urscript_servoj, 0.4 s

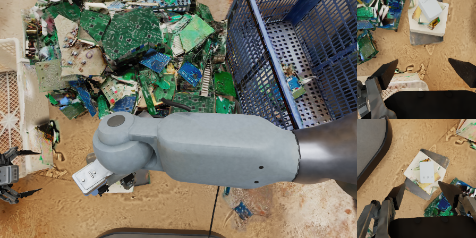R joints 0 80 -71 91 9 -35 -57, 246 149 201, -24 24 -94, 75 66 -2, 72. L joints 59 2 25 -100 -25 -5 34, 241 378 184, 8 -42 -91, -98 -21 1, 100. Camera 301 8 796, 19 -5 -98, 4 -100 6
servoj([0.0087, 1.3923, -1.2470, 1.5946, 0.1487, -0.6142, -0.9887]) # right
rq_move(75) # right
servoj([1.0349, 0.0311, 0.4448, -1.7460, -0.4417, -0.0823, 0.5912]) # left
rq_move(4) # left

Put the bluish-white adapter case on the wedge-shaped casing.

servoj([0.0087, 1.3801, -1.2499, 1.5999, 0.1473, -0.6100, -0.9880]) # right
rq_move(73) # right
rq_move(0) # left
